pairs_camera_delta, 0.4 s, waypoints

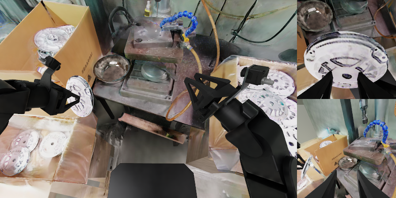R 111 -47 325, -57 -70 43, 80 -37 46, 35. L -242 -7 427, 37 -1 93, 86 39 -34, 40. Base. Camera 668, 0 -51 -86

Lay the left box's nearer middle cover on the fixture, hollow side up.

R: position x=+0 y=+0 z=+0 grip=+1 | L: position x=+141 y=-60 z=-31 rotation rx=+12.4 ry=+12.7 rz=+6.6 grip=-40 | base forward=+0 left=+0 turn_left=+0.0
